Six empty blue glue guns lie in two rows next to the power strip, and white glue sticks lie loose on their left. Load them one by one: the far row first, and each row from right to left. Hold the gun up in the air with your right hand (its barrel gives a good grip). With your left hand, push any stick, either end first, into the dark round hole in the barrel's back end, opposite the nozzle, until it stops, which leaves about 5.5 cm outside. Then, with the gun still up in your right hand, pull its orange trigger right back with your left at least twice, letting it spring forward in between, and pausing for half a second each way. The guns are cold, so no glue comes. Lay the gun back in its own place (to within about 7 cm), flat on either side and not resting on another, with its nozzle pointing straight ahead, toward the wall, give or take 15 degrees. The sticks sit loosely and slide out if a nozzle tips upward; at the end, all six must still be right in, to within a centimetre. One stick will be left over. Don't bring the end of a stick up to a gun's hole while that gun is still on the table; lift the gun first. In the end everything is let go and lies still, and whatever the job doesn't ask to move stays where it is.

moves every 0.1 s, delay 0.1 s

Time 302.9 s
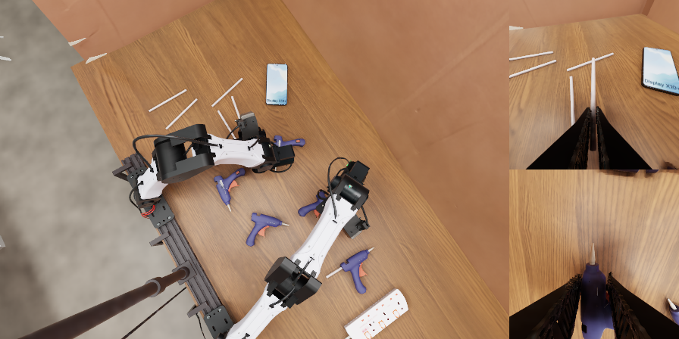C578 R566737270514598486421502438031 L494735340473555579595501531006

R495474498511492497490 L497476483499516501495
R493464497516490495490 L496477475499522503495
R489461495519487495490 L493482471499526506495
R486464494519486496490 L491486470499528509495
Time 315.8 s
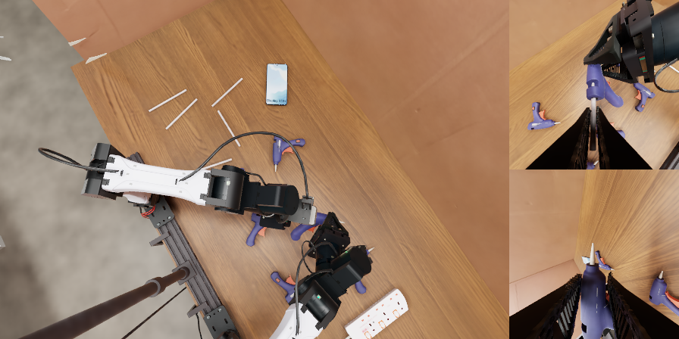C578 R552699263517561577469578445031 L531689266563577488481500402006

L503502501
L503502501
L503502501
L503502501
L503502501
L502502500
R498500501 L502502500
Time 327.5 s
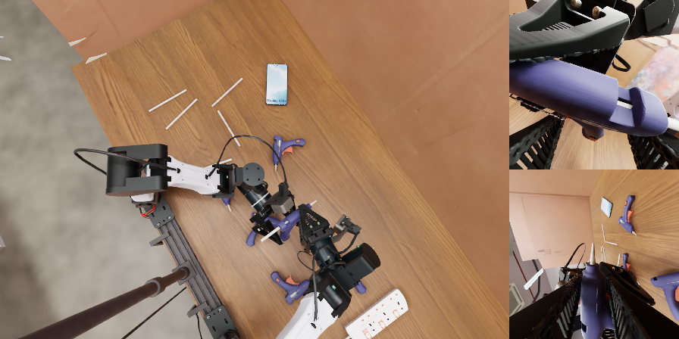C578 R533693268460530587507595470031 L528702253564509424434455440072

L500503500
L500503500
L492502510
L484501520
L475499529502501501500
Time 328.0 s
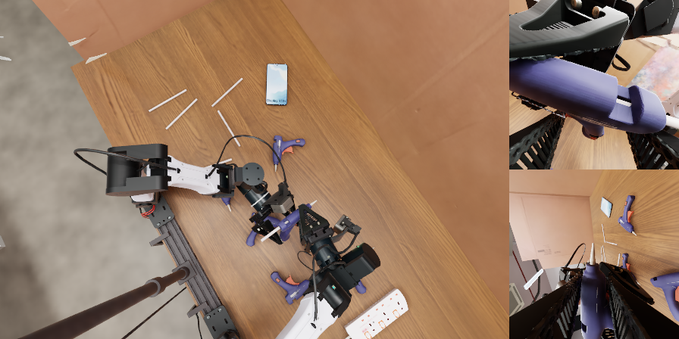C578 R533693268460530587507595470031 L526704255564511424436453439072

L470491532505504499500
L471485527506506495500
R505506503497500497490 L476486522512511493500
R510513506493500494490 L480492519517514494500
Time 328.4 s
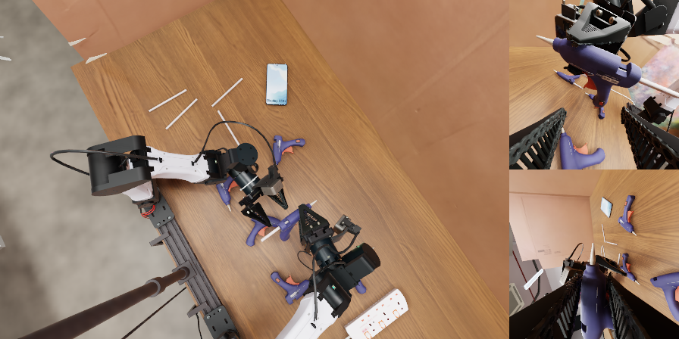C578 R533694268460531586505595468031 L517706266561521424442446439072

R518519511490499488490 L491486521523517487490
R526521516488498481490 L501477524527520477490
R527523519487497477490 L507482525528521474495
R527525520486496476490 L511495526528521476500
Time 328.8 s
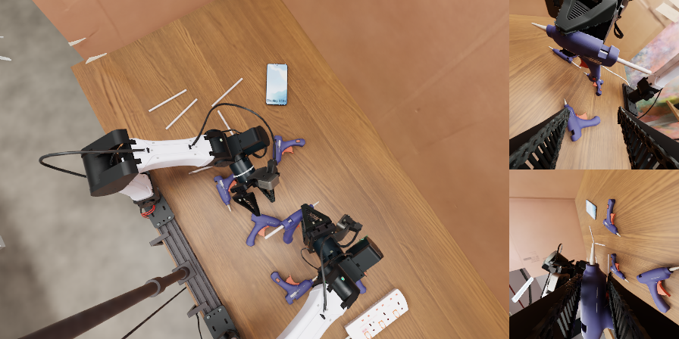C578 R538702270462548580511587453031 L512706272545538419436451441063

R528527519485496476490 L512503527529520480500
R529529518483496476490 L513507529529519483500
R529529518482497476490 L513509530529518486500
R529529518482497477490 L512512530528517489500
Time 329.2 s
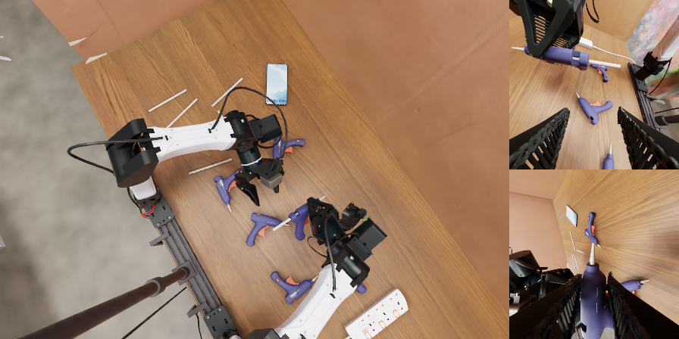C578 R544711274470568567528573438031 L514707279534553422421471446063

R530529517482497477490 L511514530527516492500
R531530516481497478490 L510514530527516495500
R531531515481497478490 L509515531526515497500
R531531515481497478490 L508515530526515498500
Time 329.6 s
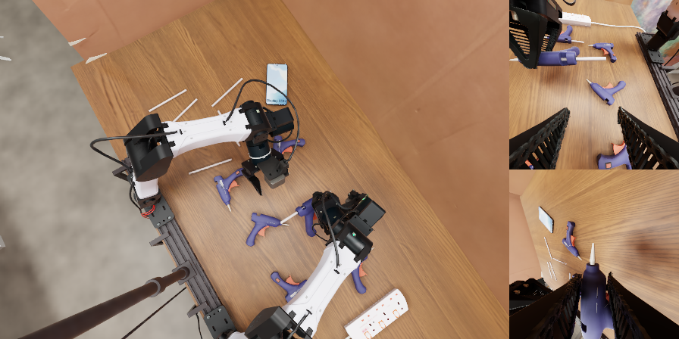C578 R551720279482584551542553426031 L517712286524570433412486455063

R529531513481497478490 L507515529526515499500
R528532512480498478490 L507514529525515500500
R526534510480498478490 L507514529525515501500
R524536509480498478490 L507514527525516501500
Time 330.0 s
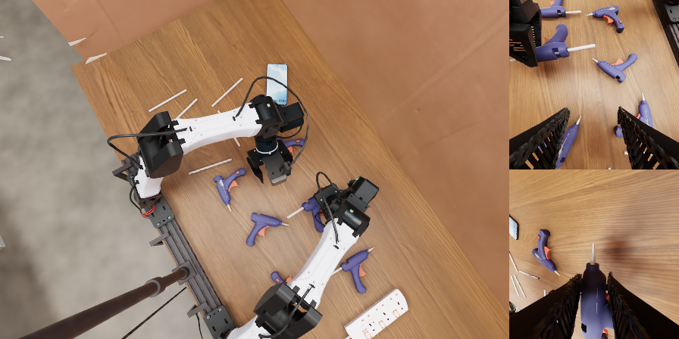C578 R557731283497595532551530419031 L518716295515585449406496465063

R519537505484498482490 L506514527525515502500
R515537502488499485490 L506514527525515502500
R513528501493499489490 L506514528525515502500
R508522499495499493490 L506513528525515503500
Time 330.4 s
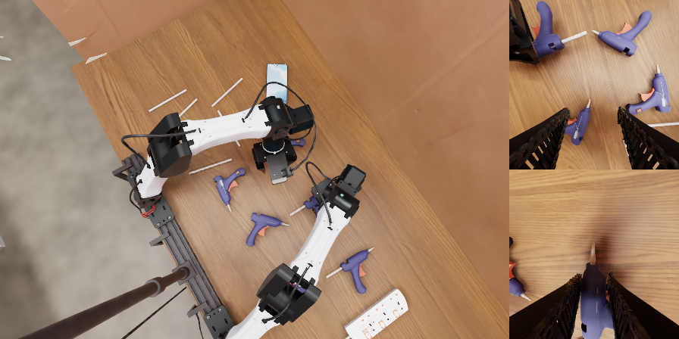C578 R561740284509597521555513418031 L520721302507595469402500479063

R504520497496499496490 L507513529526515503500
R502520498496499497490 L508512530526514503500
R500518498496499498490 L508511530526514502500
R501516499497499498490 L508510530525514502500
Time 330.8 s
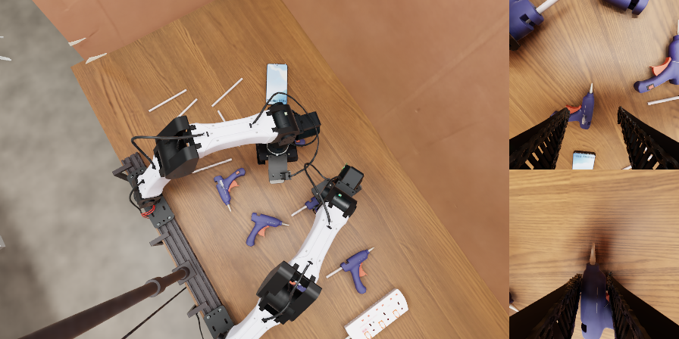C578 R561743284511597520555511417031 L521726309501600492400500494063

R500515500497499498490 L507509528522512502500
R500514500497499498490 L505511526519510504500
R501512500497499498532 L501510518513507504500
R500512500497498499532 L500507511508504503500
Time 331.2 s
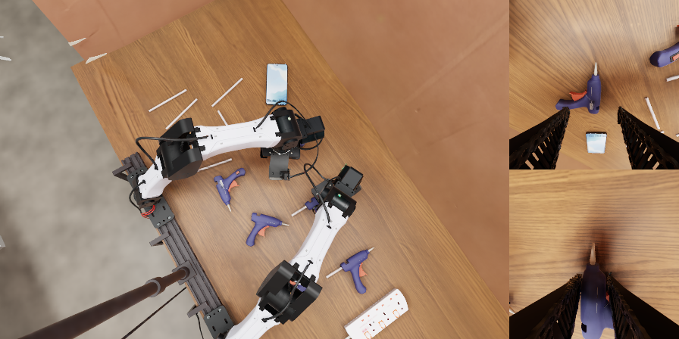C578 R562744284511597520555511417049 L523728317500599511400499505063

R500512499497498499525 L500503505504502502500
R500512500497498499500 L499503502503501502500
R500510500497499498500 L499503501
R501506501 L500503500
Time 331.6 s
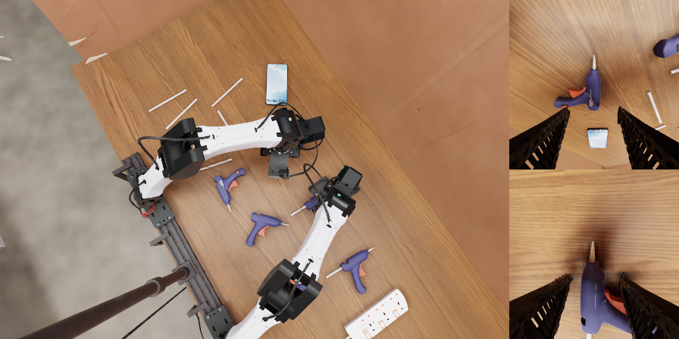C578 R561746283512598518556509417062 L523728318500599513400499506063

R505498504 L500503500
R509493506 L500503500
R510484507
R509477506
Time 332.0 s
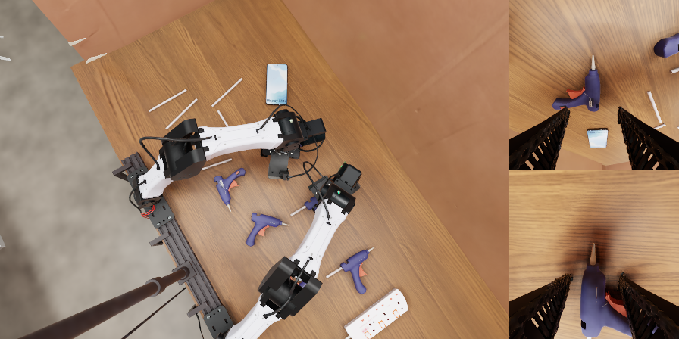C578 R562745284511598516556507418062 L523729318498599514400497507063

R509472505
R509473505503500498500
R508478503
R507482502
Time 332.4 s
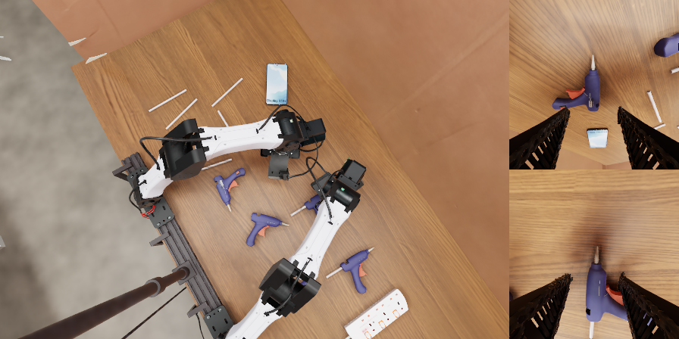C578 R563739286512598517557507418062 L523729318498599514400497507063

R506484501
R506485502
R507485502
R507485502
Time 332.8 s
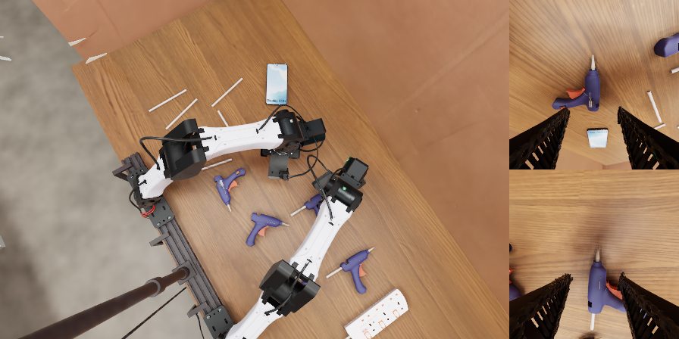C578 R563736286512598517557507418062 L523729318498599514400497507063

R506488501
R505491501
R504493500
R504493500
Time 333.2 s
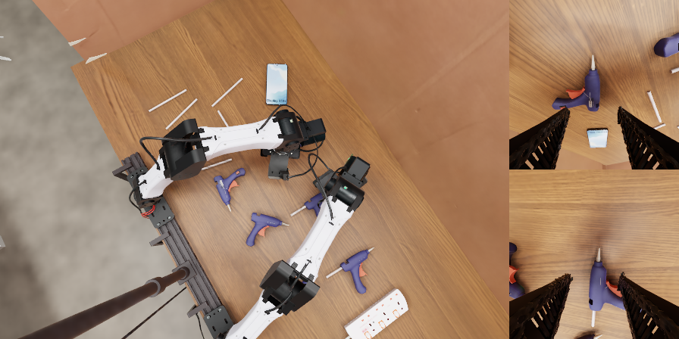C578 R563734286512598517557507418062 L523729318498599514400497507063

R505493500
R505493500
R503494501
R502496500
R502498499
R502498499
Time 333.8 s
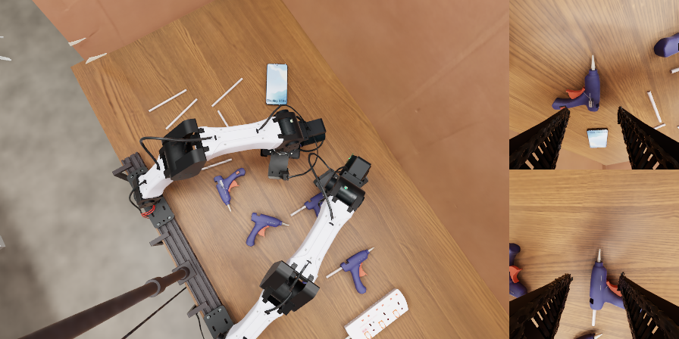C578 R564733287512598518557507418062 L523729318498599514400497507063

R502498499
R501498500
R500499500
hold
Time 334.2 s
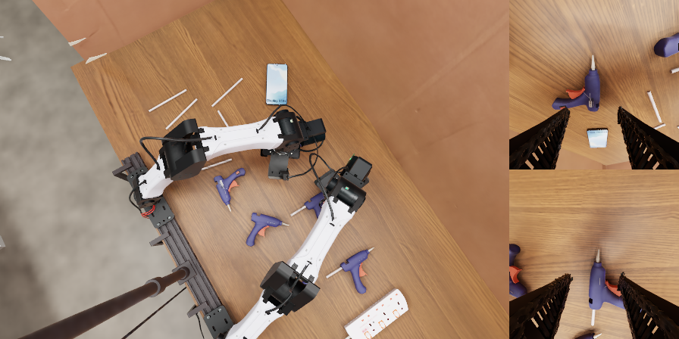C578 R564733286513598518557508418062 L523729318498599514400497507063

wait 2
R493496491500502499500
R487492481500504497500
R479482470500506495500
R479465467503508491500
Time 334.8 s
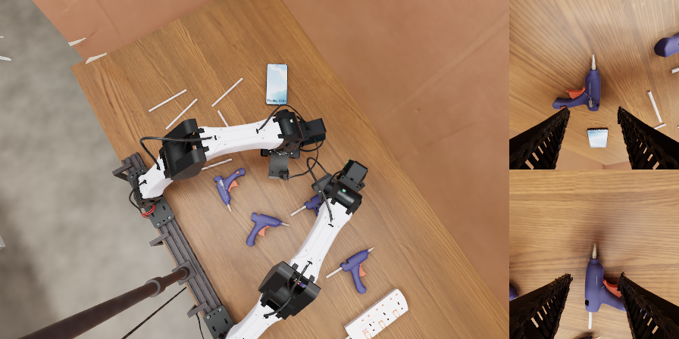C578 R561738281512598515556506417062 L523729318498599514400498507063

R482459469504509490500
R479463469503509490500
R476472468501509490500
R474477465500509491500
